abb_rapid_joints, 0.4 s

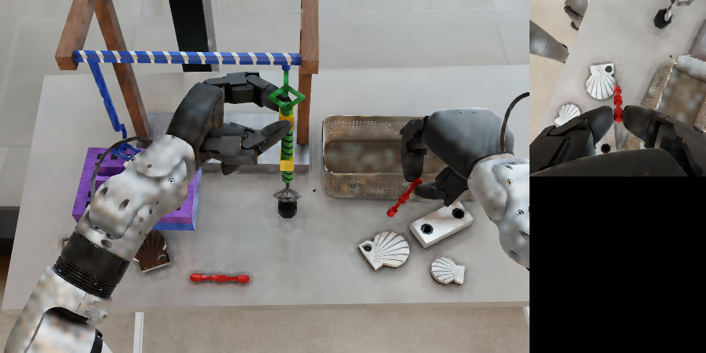R joints -58 -58 65 13 4 15 4, 383 -146 115, -9 32 -94, 90 43 6, 7, tips -17 93 120, -16 108 113, -53 60 56. L joints -44 28 -23 9 -46 33 10, 392 14 216, 4 -100 -2, 100 3 3, 16, tips 1 71 126, 1 94 129, 42 40 58. Camera -3 -1 702, 55 5 -83, 6 -100 -2
T_ROB_R: MoveAbsJ [-58.0,-58.0,65.3,13.0,4.0,15.3,4.0], vmax, fine, tool0;
T_ROB_R: g_MoveTo 6.8;
T_ROB_R: Set_thumb [-17.5,93.1,120.0];
T_ROB_R: Set_index [-15.6,107.6,112.7];
T_ROB_R: Set_middle [-53.3,59.9,56.4];
T_ROB_L: MoveAbsJ [-44.1,27.9,-22.8,9.2,-46.1,33.4,9.7], vmax, fine, tool0;
T_ROB_L: g_MoveTo 15.6;
T_ROB_L: Set_thumb [1.3,71.2,125.8];
T_ROB_L: Set_index [0.7,94.0,129.3];
T_ROB_L: Set_middle [42.3,40.4,58.4];

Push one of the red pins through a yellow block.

T_ROB_R: MoveAbsJ [-55.9,-53.4,57.6,18.0,17.7,17.7,6.1], vmax, fine, tool0;
T_ROB_R: g_MoveTo 0.0;
T_ROB_L: g_MoveTo 0.0;
T_ROB_L: Set_thumb [1.3,71.4,125.7];
T_ROB_L: Set_index [0.7,94.2,129.4];
